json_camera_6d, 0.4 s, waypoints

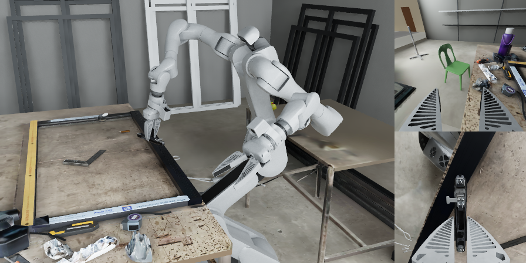R -235 28 2069, -19 85 50, -68 25 -69, 26. L 90 146 1271, -73 61 -31, -57 -28 78, 93. Base. Camera 832, 0 -94 -34
{"right": {"position": [-0.235, 0.028, 2.069], "rotation": [0.707, 0.470, -0.529, -0.682, 0.253, -0.686], "gripper": 0.026}, "left": {"position": [0.090, 0.146, 1.271], "rotation": [-0.390, -0.738, -0.551, -0.565, -0.281, 0.776], "gripper": 0.093}, "base": [0.000, 0.000, 0.000]}

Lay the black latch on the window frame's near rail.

{"right": {"position": [-0.221, 0.025, 2.102], "rotation": [0.491, 0.526, -0.694, -0.862, 0.179, -0.474], "gripper": 0.000}, "left": {"position": [0.090, 0.146, 1.271], "rotation": [-0.390, -0.738, -0.550, -0.566, -0.279, 0.776], "gripper": 0.095}, "base": [0.000, 0.000, 0.000]}
